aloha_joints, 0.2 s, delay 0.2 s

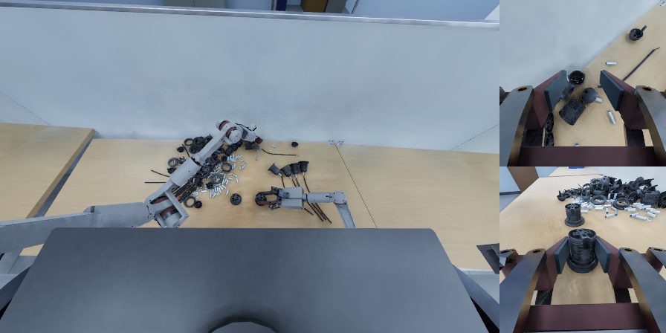R joints 88 -80 -96 -95 69 76 -78, 355 -62 32, 15 86 -49, 98 -19 -2, 37. L joints -111 -104 135 -84 -4 69 -4, 677 -50 75, 45 -45 -77, -71 -71 0, 50. Torso joints 554. Base. Head 0 60. Camera 117 -2 744, 50 -1 -87, 0 -100 1
[-1.946, -1.810, 2.360, -1.460, -0.068, 1.196, -0.063, 0.64, 1.538, -1.391, -1.684, -1.660, 1.201, 1.327, -1.360, 0.47, 0.554, 0.000, 0.000, 0.000, 0.000, 1.047]

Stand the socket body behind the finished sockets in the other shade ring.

[-1.946, -1.810, 2.360, -1.460, -0.068, 1.196, -0.063, 0.63, 1.508, -1.421, -1.650, -1.490, 1.421, 1.294, -1.621, 0.38, 0.554, 0.000, 0.000, 0.000, 0.000, 1.046]
